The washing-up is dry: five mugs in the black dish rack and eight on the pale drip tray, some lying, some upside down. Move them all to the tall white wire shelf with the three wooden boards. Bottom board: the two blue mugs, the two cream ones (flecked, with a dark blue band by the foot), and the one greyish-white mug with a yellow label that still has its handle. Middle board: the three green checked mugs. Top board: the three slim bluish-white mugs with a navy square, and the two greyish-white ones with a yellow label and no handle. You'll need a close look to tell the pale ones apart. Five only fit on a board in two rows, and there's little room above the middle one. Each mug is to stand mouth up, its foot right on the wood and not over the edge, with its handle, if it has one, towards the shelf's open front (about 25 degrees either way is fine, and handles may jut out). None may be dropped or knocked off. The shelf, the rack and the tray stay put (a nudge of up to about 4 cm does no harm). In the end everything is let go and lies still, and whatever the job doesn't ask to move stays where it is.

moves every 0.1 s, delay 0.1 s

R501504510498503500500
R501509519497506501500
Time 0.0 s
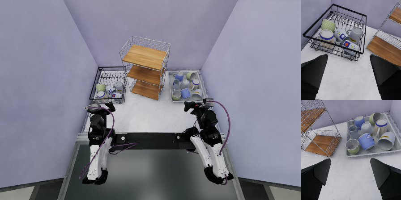C560 R567668345496513599597523501092 L412675348479504598595479521091

R498518530494509500500
R495524537492511500500
R496520536494512501500
R497518535496515501500
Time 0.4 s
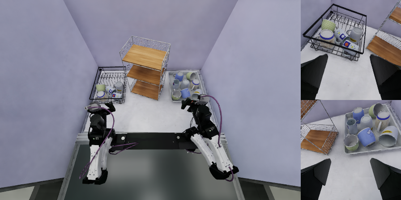C560 R564678354500527596598520494092 L412675348479504598595479521091

R496516534497516501500
R492516533498514501500
R491520533497514500500
R492522531497515500500
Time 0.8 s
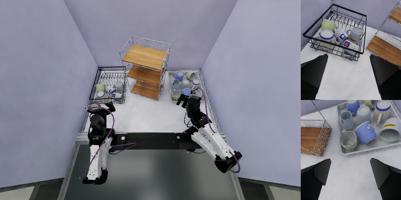C560 R561685362509536593597516484092 L412675348479504598595479521091

R492518527499514501500
R491518526500514500500
R490517527500514500500
R491511525502513500500
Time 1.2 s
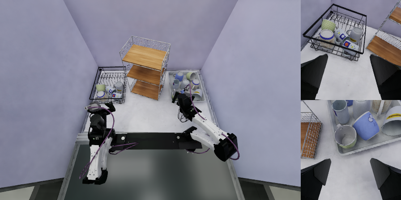C560 R556699371520546586596509473092 L412675348479504598595479521091

R490511526502513500500
R489505528504512501500
R489502528505512501500
R490502525505511500500
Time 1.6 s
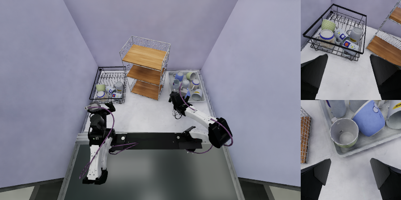C560 R553710376529552580593503464092 L412675348479504598595479521091

R493499521505510500500
R495495519506509499500
R496493517506508499500
R497491515506507499500
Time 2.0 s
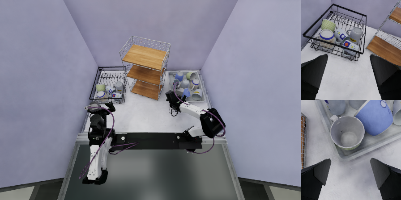C560 R551714380534554577591501459092 L412675348479504598595479521091

R498491513505506499500
R499491512505506499500
R500491512505505498500
R500492512504506497500
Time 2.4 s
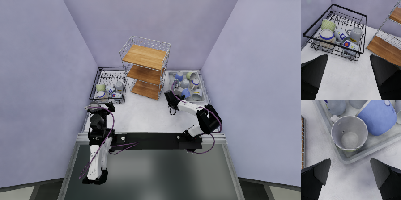C560 R550716382536555576590500457092 L412675348479504598595479521091

R501492512504505497500
R501489511505505498500
R503488507505504498500
R503486506505504498500
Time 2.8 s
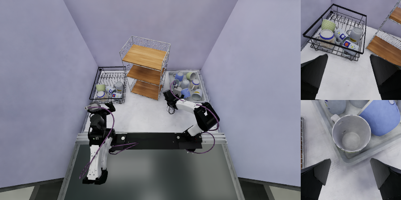C560 R549718384538555574590498456092 L412675348479504598595479521091

R503486506505504498500
R503486506505504498500
R503486506505504498500
R503488505504504498500
R503492502503502498500
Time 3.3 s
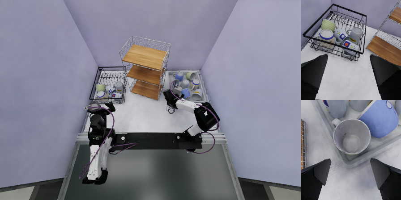C560 R550715385540552575589500453092 L412675348479504598595479521091

R502497500
R501501498
R500501498
R500502498
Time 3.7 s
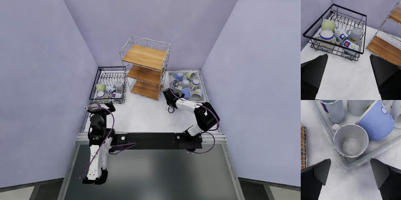C560 R550714386542550576588500452092 L412675348479504598595479521091

R500502498
R500502498
R500502498
R500502498
R500502498
R500502498
R500502499
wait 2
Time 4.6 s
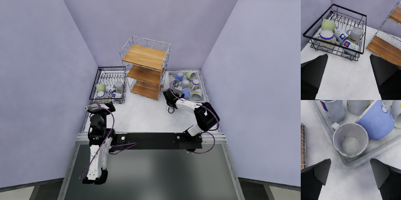C560 R550715385542551575588499452092 L412675348479504598595479521091

hold
hold
R502501508501500502500
R505503516502499502500
R509507520
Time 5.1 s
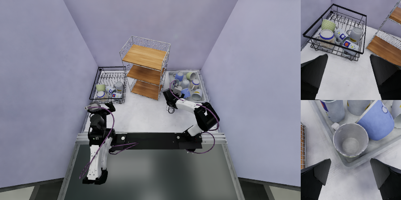C560 R550714386541550576588499453092 L412675348479504598595479521091

R512511522
R509515520
R506517517
R504515515
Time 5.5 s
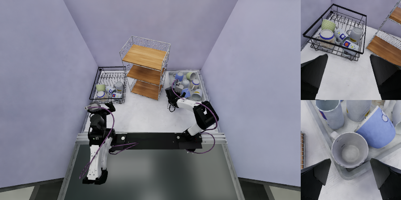C560 R554716391542549577588501452092 L412675348479504598595479521091

R504514514498499501500
R503511511
R502511510
R501508511
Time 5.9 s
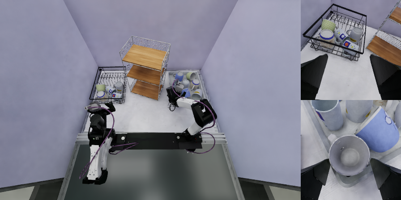C560 R556719394542549576588499452092 L412675348479504598595479521091

R501507512
R502508512
R502508512
R502507512
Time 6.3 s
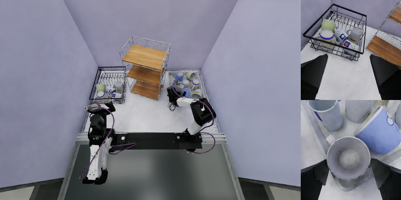C560 R557720395542550576588499452092 L412675348479504598595479521091

R501506510
R499505509
R498504507
R498504506
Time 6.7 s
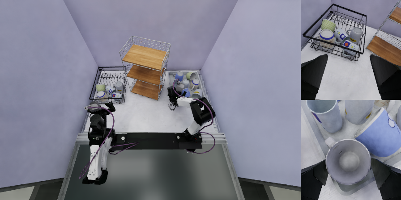C560 R557721396541550576588499452092 L412675348479504598595479521091

R499504506
R499504506
R499503506499500501460
R498500505500500501460
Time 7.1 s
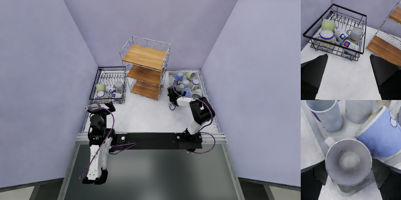C560 R557722397541551576588499453087 L412675348479504598595479521091

R498497504501500501460
R499497503501500501460
R499497502501500501460
R499497502
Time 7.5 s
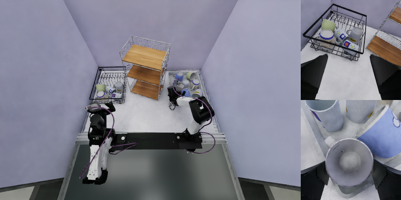C560 R557723397541551576588500453084 L412675348479504598595479521091

R499497502
R499497502
R500497502
R500497501
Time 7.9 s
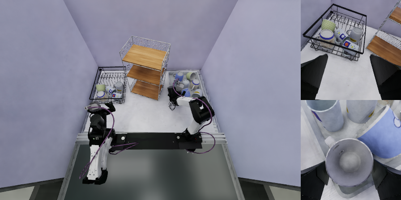C560 R557723397540551576588500453084 L412675348479504598595479521091

R500498501
R500497501
R500498501
R500498501
R500498501
R501498501
R501498501
R501498501
R500498501
R500498501
R500498501
R501498501
R501498501
R501498501
R500498501
R500498501
R500498501
R500498501
R501498501
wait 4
R500492497499501499490 L504500501500503500468
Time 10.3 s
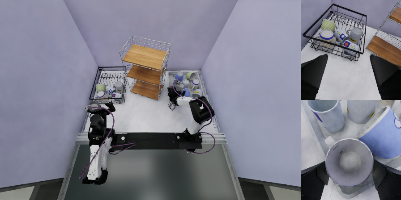C560 R557722398540551576589500454084 L412675348479504598595479521091

R500485494 L509500501500505501468
R501477493498501498490 L517500502500510501476
R502472492497501499490 L523500503500513502500
R502466492497500499490 L529500503500516503500
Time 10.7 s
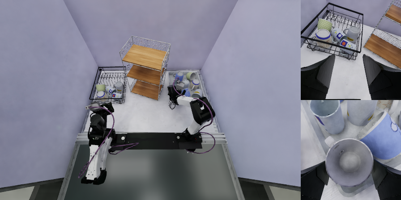C560 R557719398541551576588500453084 L415675349485504599596479516060

R501464492497500499490 L534500503501519503500
R499463489496496498490 L538500503501521504500
R497462486495492498490 L537500504502520504500
R490467479494484497490 L540499503502521504500
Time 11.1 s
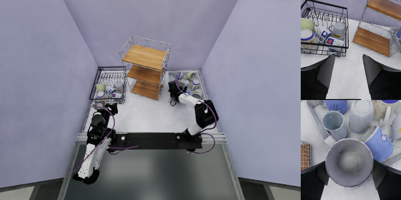C560 R557704399540549577588501453084 L427676349507505600598481494059

R483473473494476497490 L543499502503522504500
R475481465493470497490 L545498500503523504500
R469489460492467497490 L545497499504522503500
R468500455490466496490 L546497497504522503500
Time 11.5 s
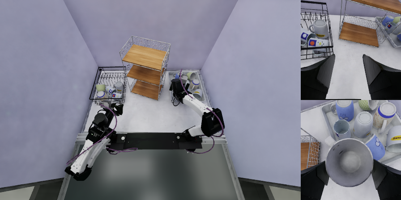C560 R554692394529546584594502467084 L439677349528507596595483474059

R468508453489465495490 L547497495504522502500
R469511453489465494490 L548496493505522502500
R469510452490465494490 L548495492505522501500
R475513463491472495490 L534494494505516500500
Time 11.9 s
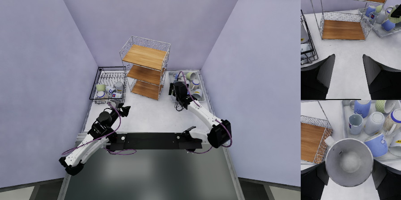C560 R547685382504547588600498496084 L455679347551509585586487450059

R476513463491472496490 L534493492505516500500
R477514461491472496490 L537493490506517499500
R479517465491475496490 L533493491506515499500
R478513461493473497490 L537496488505517500500
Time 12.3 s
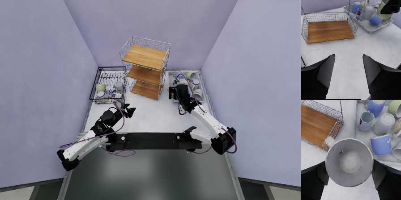C560 R543682375490548587599496513084 L464680344563510577578488439059

R477512460493472497490 L538495487505517500500
R479515464493475497490 L533492488505515499500
R478514461493473497490 L537494485505517499500
R479514460494472496490 L538492484506517498500
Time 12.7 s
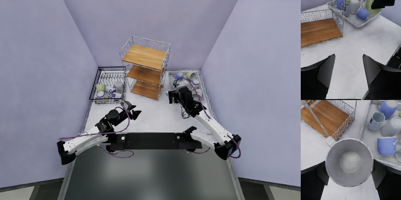C560 R540679366475548584595495531084 L474682341574513566567490427059

R481515463493474496490 L534489485506515497500
R480513460494472497490 L538492482505517498500
R479512459494471497490 L538490482505518497500
R480512463494473497490 L534487484506516496500
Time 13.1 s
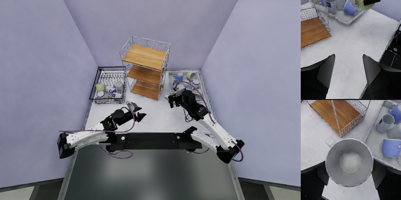C560 R537678357460549578587493549084 L485686336583516553555492417059

R478509459495471498490 L536484483506517495500
R478507459496471499490 L536481483506517495500
R479506464496474499490 L531477486506514493500
R479503465497474500490 L529474489506513493500
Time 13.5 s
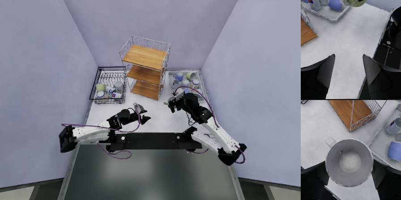C560 R534677348447550569576492564084 L495691332589521540542493410059

R479502469497475500490 L524473491506511492500
R479501471497476500490 L523474493506510493500
R480499475498479501490 L518476493506508493500
R480497477498481502490 L516477495505507494500
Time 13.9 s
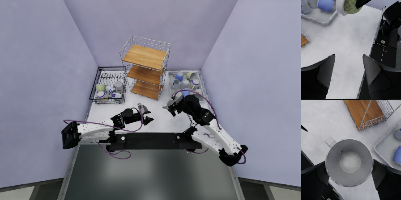C560 R532678343439551561566491574084 L500691330592520533535493407059

R481497479498482502490 L513478496505506494500
R481497480498483502490 L513479498505505495500
R481497481498483502490 L512480498504505495500
R483498483498485502490 L511479499504504495500
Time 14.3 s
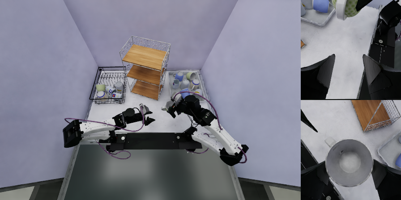C560 R530677341435551556561491579084 L501691329593521530532494405059

R483499484498485502490 L509478499504504494500
R483499484498485502490 L507478500505503494500
R483499485498486502490 L506478500505502494500
R485499486497487502490 L506479500504502494500
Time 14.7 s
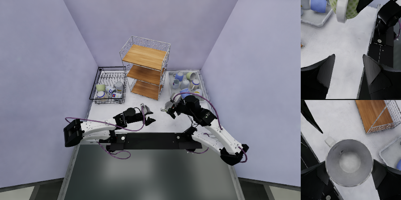C560 R528677339431550553556490582084 L503691328594521528530494405059

R487499487498489502490 L506479500504502494500
R488499488498490502490 L505481501504501494500
R489500489497490502490 L504486500503501496500
R489500490497491502490 L502492500
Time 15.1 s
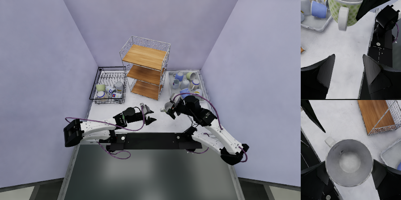C560 R527676338430550551554490584084 L504687329595516527528495404059

R490500490497492502490 L500497500
R492500493498494502490
R494500494498495501490
R496500497499497501490
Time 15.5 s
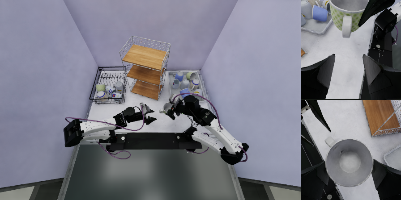C560 R525676336426550546549493587084 L504686329595515527528496404059

R498500499
hold
hold
L499502500
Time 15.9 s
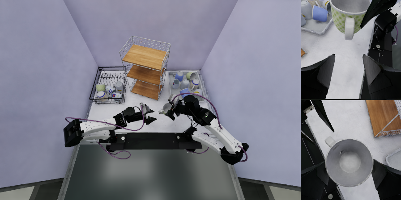C560 R525676335425550544547494588084 L504685329595514527528496404059

L499502500
L499503500
L499503500
L499503500
L499503500
L499503500
L499503500
L500502500
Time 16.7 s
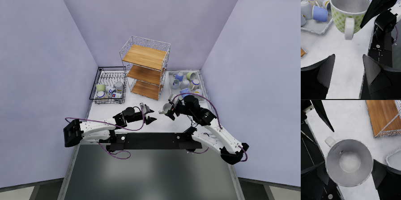C560 R525676335425550544547494588084 L504685329595515527528496404059

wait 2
L508496504504500501500
L515492507508499502500
L516491507508499502500
L520491508507499501500
L518492509506499500500
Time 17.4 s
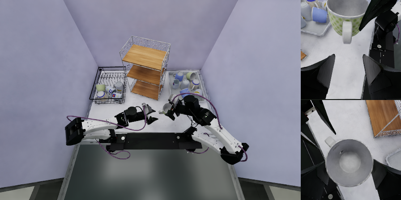C560 R525676335425550544547494588084 L508685329595516527527501404059

L519494510505499499500
L519492509505499498500
L517488507505499497500
L513486506504499496500
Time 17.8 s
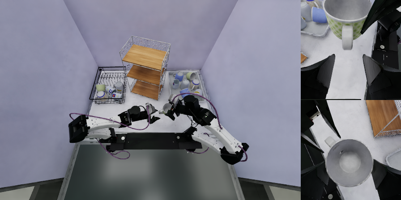C560 R525676336425550544547494588084 L512687331595519527527503404059

L512487505503499496500
L512491506503499497500
L513494506502499498500
L514494506
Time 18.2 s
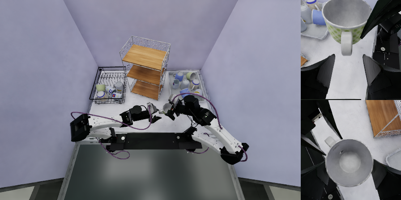C560 R525676336425550544547494588084 L514686331595518527527504404059

L511492504502499497500
L509490504502499497500
L507489503502499496500
L506489504502499497500
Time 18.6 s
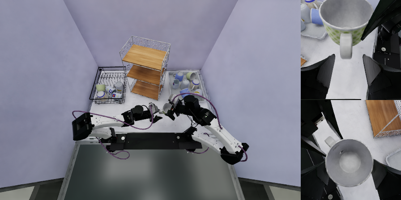C560 R525676336425550544547494588084 L515687332595519527526504404059

L506490504502499497500
L506491504502499497500
L505492503502499497500
L503496502
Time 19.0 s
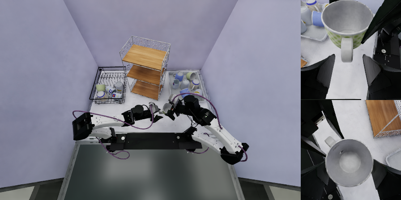C560 R525676336425550544547494588084 L516685332595517527527504404059

L501497501
hold
hold
hold
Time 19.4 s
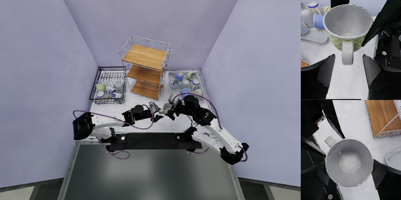C560 R525676336425550544547494588084 L517684333595515528527505404059

hold
L500501500500500501460
L500501500500500501460
L500501500500500501460
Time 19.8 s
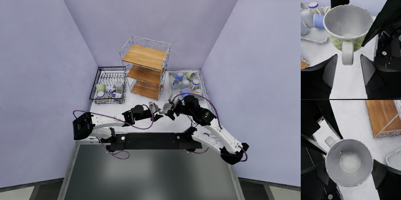C560 R525676336425550544547494588084 L517684333595515528527505404035

L499502499500500501479
L499503499499500501484
L499503499499500501484
L499503499499500501484
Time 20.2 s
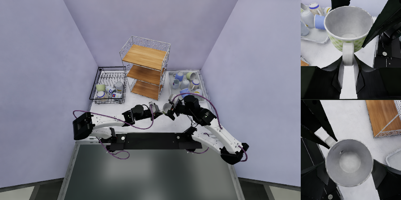C560 R525676336425550544547494588084 L517684333595515528528505404017

L499503499
L499503499
L499503499
L499503499
L499503499
L499503499
L499503499
L499503499
L499503499
L499503499
L499502499
L499502499
L499502499
L499502499
L499502499
L500502500
L500502500
L500502500
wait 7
R501500500500500500514
R501500500500500500508
R500500500500500500508
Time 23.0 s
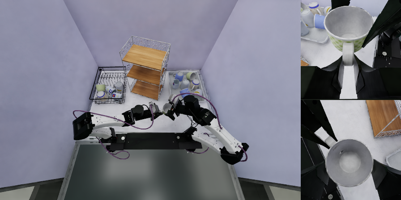C560 R524675336425549544547493588090 L516686333594519528528505404017

R501503498 L502493501502500497490
R502504497 L504481502504500492490
R502505497 L505477502504500490490
R502505497 L505478502504500490490
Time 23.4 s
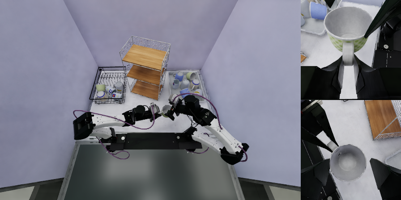C560 R524675336424547545547493588091 L515690332593524528528504404017

R510506490497499497500 L499475506503497491490
R517507483496498497500 L493472509503494493490
R525502478496498498500 L486468516502489494490
R529495475496498499500 L481467520501485495490
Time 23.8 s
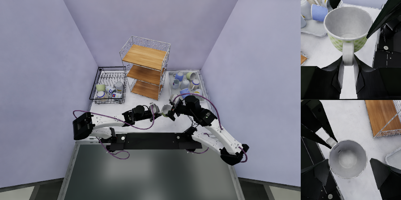C560 R528676335426549546549493587091 L514687333593522530530505405017

R527484478495503502489 L478466528499480496490
R523473481494508505489 L478466536498476497490
R518469493493513506491 L479463540498473497490
R516468504493517507500 L480458541499472496490
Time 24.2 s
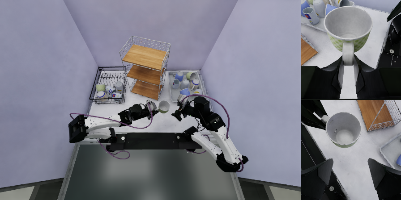C560 R536670333429547553557494582081 L509683338588522543543505410017

R515475519492519507500 L480457538500474496490
R514483531491519505500 L479459536500475496490
R511492531491516504500 L481463531500478496490
R508496533492512504500 L481466527500479495490
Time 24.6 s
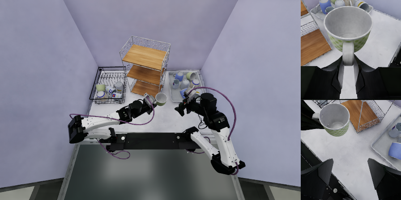C560 R543662341443547567576501564080 L504675349575523562563505423017

R506496534495510504500 L481468525501480495490
R507493540497512504500 L479468525501480495490
R503491531499508504500 L483471521501484496490
R503493533500508504500 L483470520501484495490
